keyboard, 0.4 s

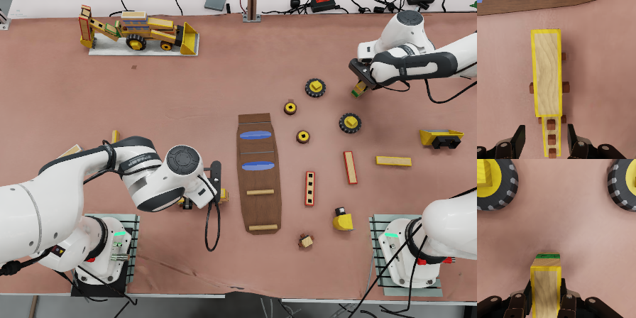R 475 1006 639, 1 100 1, -59 0 81, 32. L -185 925 192, -14 99 0, 0 0 -100, 53. Camera 1057, -2 95 31, 100 3 0

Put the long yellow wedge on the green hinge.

R> x32 L> a3 f18 s1
